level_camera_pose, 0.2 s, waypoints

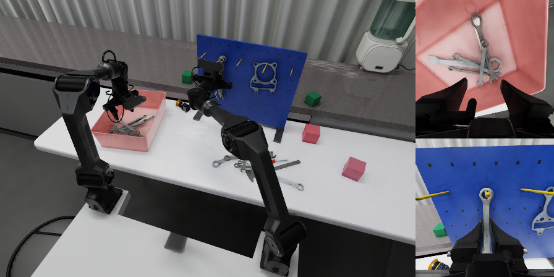R 47 507 860, 41 11 91, 91 -1 -41, 12. L -359 651 788, -13 99 5, -64 -5 -77, 70. Camera 765, 0 72 70, 100 0 0
R512627465541511591591499459012 L410663447487599505436495423070

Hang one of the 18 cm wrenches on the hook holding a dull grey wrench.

R512627465541511591591499459000 L410663447487599504436495423070
